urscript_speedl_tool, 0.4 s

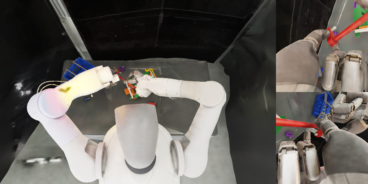R -78 967 405, -74 67 -4, -42 -51 -76, 23, tips -47 -77 197, -44 -107 197, -25 -77 96, -5 -80 91, 13 -87 82. L -142 971 457, 62 53 57, -37 85 -38, 15, tips -42 83 193, -42 107 193, -25 77 98, -4 79 93, 14 85 83. Camera 1210, 0 95 32, 100 0 0

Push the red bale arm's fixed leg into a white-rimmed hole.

speedl(in_tool([0.000, 0.000, -0.057, 0.00, 0.00, 0.00]), a=5) # right
rq_move(188) # right
set_thumb([0.000, 0.000, 0.000]) # right
set_index([0.000, 0.000, 0.000]) # right
set_middle([0.000, 0.000, 0.000]) # right
set_ring([0.000, 0.000, 0.000]) # right
set_little([0.000, 0.000, 0.000]) # right
speedl(in_tool([0.000, 0.000, 0.000, 0.00, 0.00, 0.00]), a=5) # left
rq_move(255) # left
set_thumb([0.000, 0.000, 0.000]) # left
set_index([0.000, 0.000, 0.000]) # left
set_middle([0.000, 0.000, 0.000]) # left
set_ring([0.000, 0.000, 0.000]) # left
set_little([0.000, 0.000, 0.000]) # left
